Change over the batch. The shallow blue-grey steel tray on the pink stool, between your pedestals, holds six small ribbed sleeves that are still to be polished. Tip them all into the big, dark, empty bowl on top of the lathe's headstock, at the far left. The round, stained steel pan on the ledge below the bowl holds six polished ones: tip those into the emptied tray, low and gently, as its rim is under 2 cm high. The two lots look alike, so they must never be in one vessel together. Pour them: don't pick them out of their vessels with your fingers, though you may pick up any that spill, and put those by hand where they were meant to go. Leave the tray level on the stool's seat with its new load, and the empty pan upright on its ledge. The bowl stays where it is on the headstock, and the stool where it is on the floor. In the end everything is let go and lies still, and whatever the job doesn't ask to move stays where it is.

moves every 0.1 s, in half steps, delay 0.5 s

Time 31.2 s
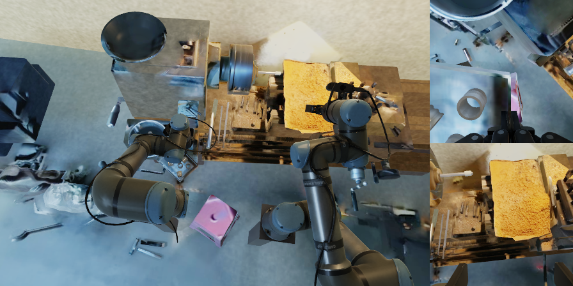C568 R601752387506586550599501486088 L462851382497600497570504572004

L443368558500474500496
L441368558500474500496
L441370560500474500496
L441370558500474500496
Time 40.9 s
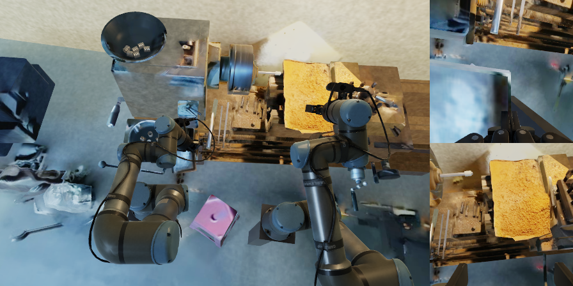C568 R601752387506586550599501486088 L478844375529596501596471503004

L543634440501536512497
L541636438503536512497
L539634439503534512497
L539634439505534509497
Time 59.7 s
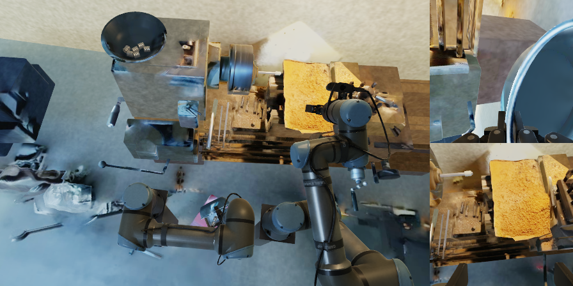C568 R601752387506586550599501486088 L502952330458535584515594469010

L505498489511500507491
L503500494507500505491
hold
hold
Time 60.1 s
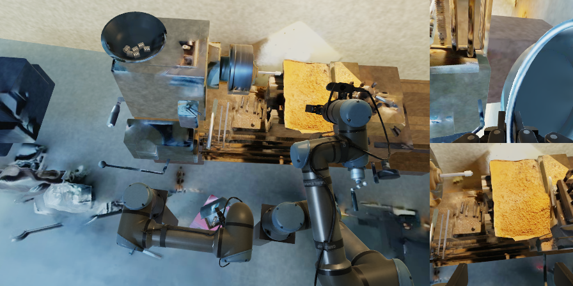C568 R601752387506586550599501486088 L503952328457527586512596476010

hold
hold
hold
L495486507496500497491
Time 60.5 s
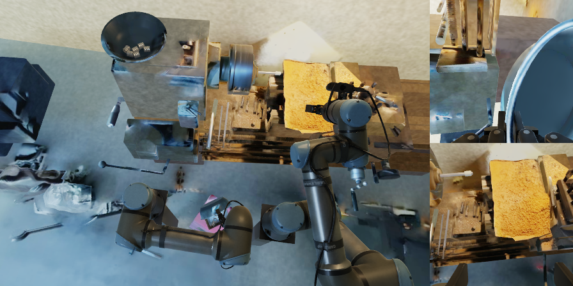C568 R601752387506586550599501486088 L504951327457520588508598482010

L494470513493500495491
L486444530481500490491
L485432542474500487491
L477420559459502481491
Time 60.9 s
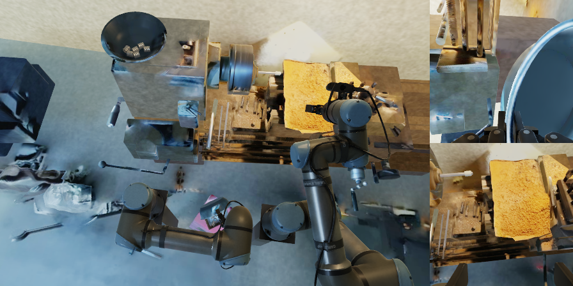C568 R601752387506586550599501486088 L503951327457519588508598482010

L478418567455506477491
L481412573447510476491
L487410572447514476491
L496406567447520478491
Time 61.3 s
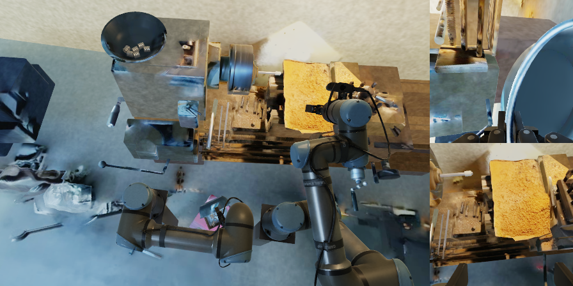C568 R601752387506586550599501486088 L501946330458527586512596475010

L504406562447524480491
L511406555450530484491
L512408549452534488491
L505412544457540491491
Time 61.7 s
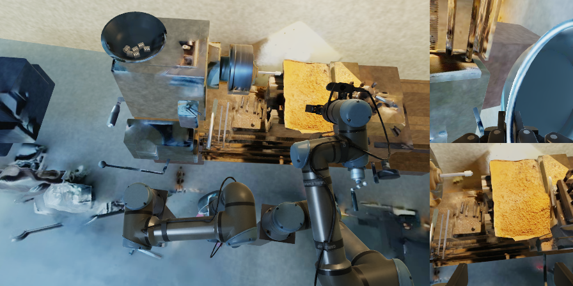C568 R601752387506586550599501486088 L497929343468560573523580445010

L499416542459542493491
L489424540461544497491
L482426536462546499491
L470432534464548503491
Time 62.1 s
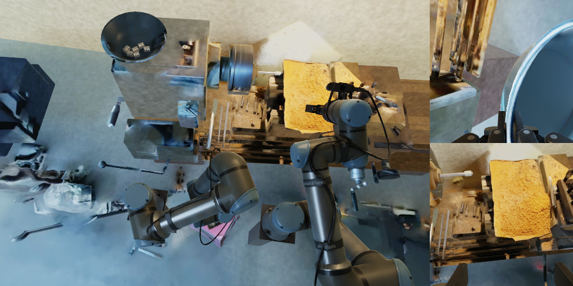C568 R601752387506586550599501486088 L498915352485581556520558421010

L464436535466550502491
L458442534468550506491
L454444532471552508491
L447446531473552511491
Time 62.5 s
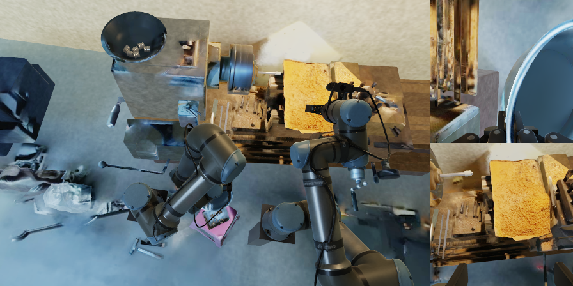C568 R601752387506586550599501486088 L497899360501595532494532405010

L446448533475554513491
L442450534478552515491
L439452532478554517491
L436456532482554518491
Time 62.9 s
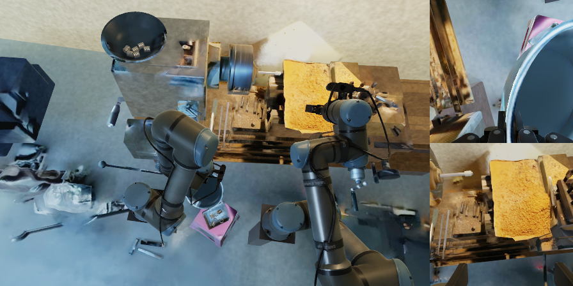C568 R601752387506586550599501486088 L490889365504599512467513406010

L436458532482554518491
L432460533486554520491
L432460533486554520491
L430464533491556521491
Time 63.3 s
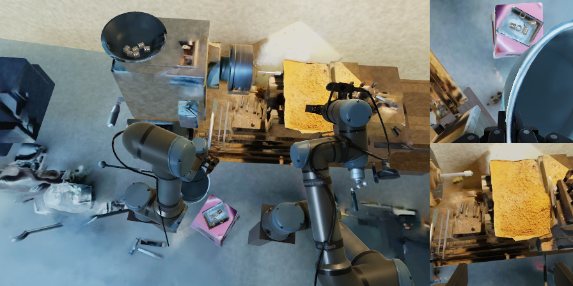C568 R601752387506586550599501486088 L480881371496600496438494422010

L430468535491556521491
L428476535495556521491
L430480537496556519491
L428490537500558516491
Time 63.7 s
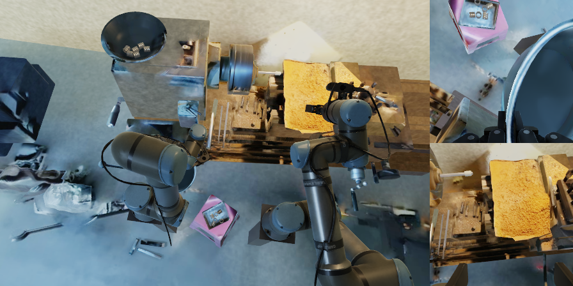C568 R601752387506586550599501486088 L468873376481598488417478449010

L428498537500558516491
L428510537502558514491
L428516539501558512491
L436526538501552508491
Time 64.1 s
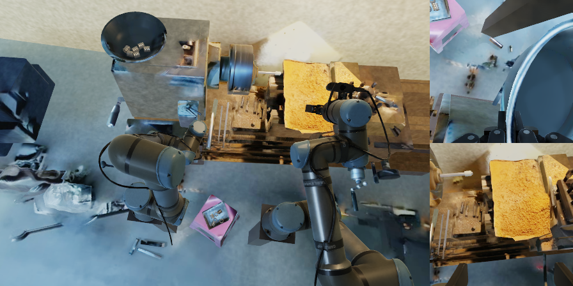C568 R601752387506586550599501486088 L455868382465593493408464482010

L444532537501544508491
L462540531500532504491
L471544528500524504491
L486542520500514502491
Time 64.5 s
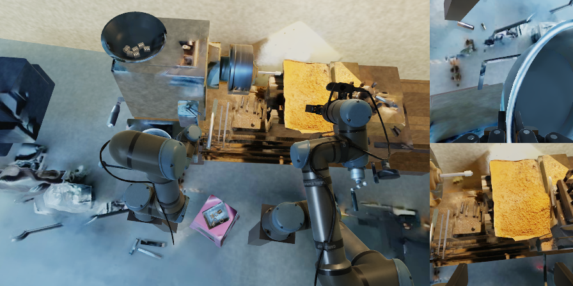C568 R601752387506586550599501486088 L441869390456589510413455519010

L492538513500508502491
L497528508
L497524506
L500520504
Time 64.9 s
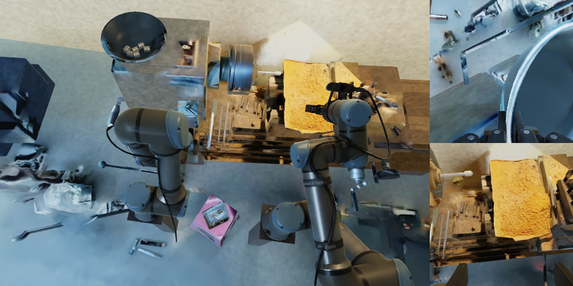C568 R601752387506586550599501486088 L433875397457588521421452538010

L500516504
L500508502502500500525
L500502502502500500525
L500500500500500500525
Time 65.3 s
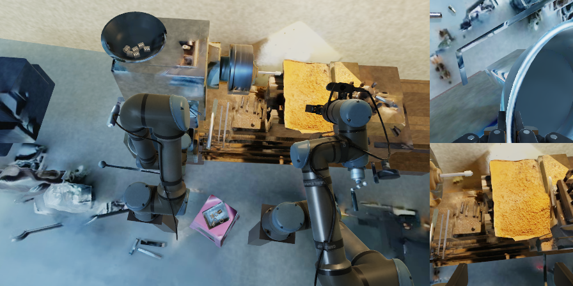C568 R601752387506586550599501486088 L432881398457587522423451541010

L500500500500500500514
hold
hold
hold
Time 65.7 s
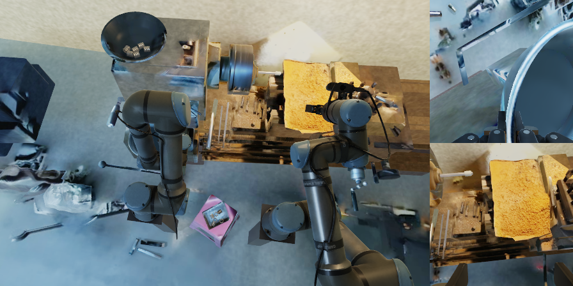C568 R601752387506586550599501486088 L432883399457587523423451541015

hold
hold
hold
hold
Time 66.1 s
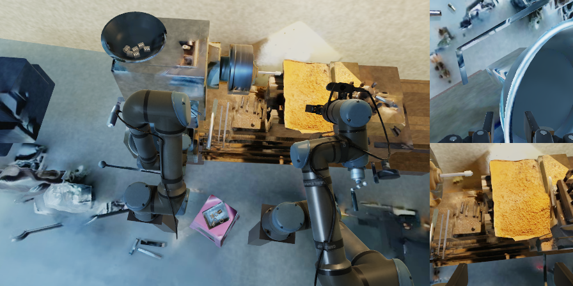C568 R601752387506586550599501486088 L432883399457587523423451541034

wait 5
L507484495
L515470492
L525442487
L529430486
L530412484
L529410486
L521422491
L516440496
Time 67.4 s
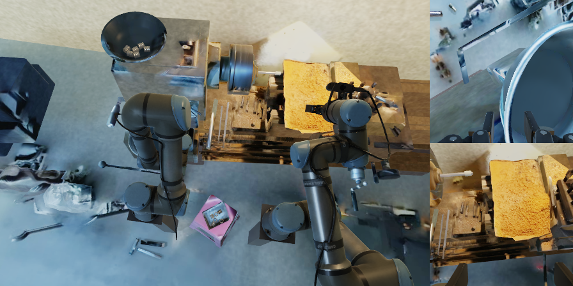C568 R601752387506586550599501486088 L433880398457587523423451541034

L508470497
L504486501
hold
hold
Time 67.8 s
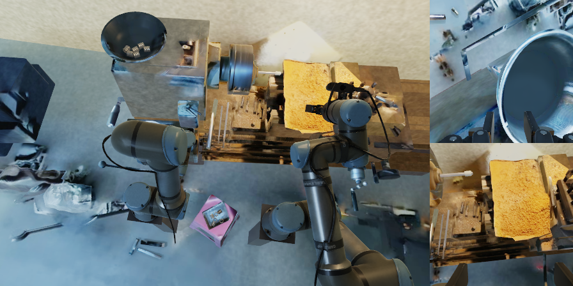C568 R601752387506586550599501486088 L439863395457587523423451541034

hold
hold
hold
hold
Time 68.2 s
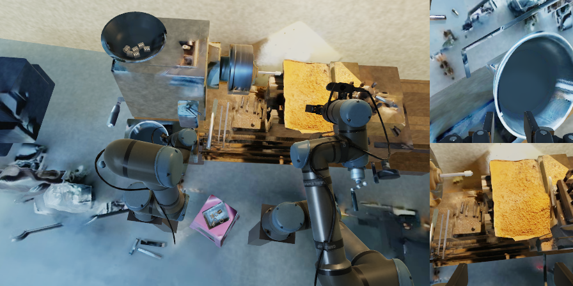C568 R601752387506586550599501486088 L440860394457587523423451541034

hold
hold
hold
hold
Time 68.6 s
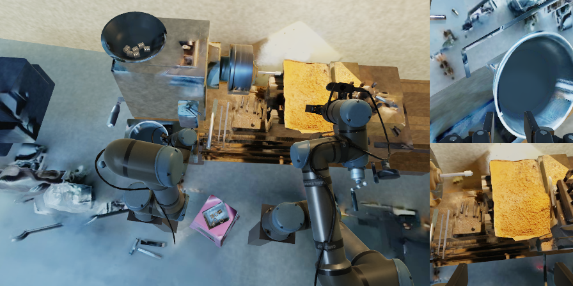C568 R601752387506586550599501486088 L440860394457587523423451541034

hold
hold
hold
hold
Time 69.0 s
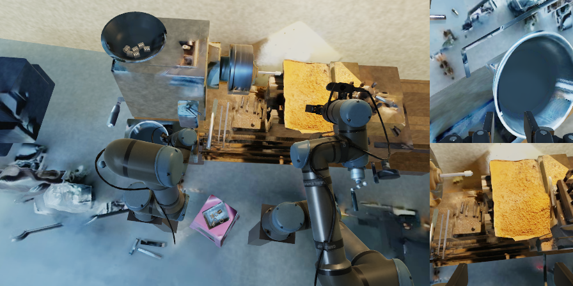C568 R601752387506586550599501486088 L440860394457587523423451541034

hold
hold
hold
hold
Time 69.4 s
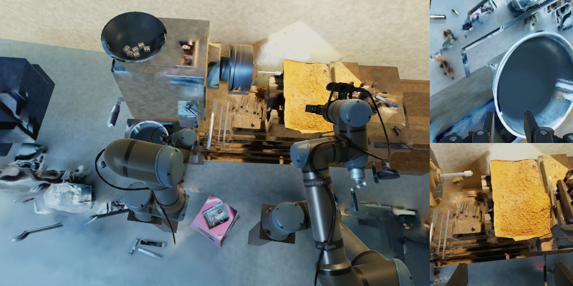C568 R601752387506586550599501486088 L440860394457587523423451541034

done
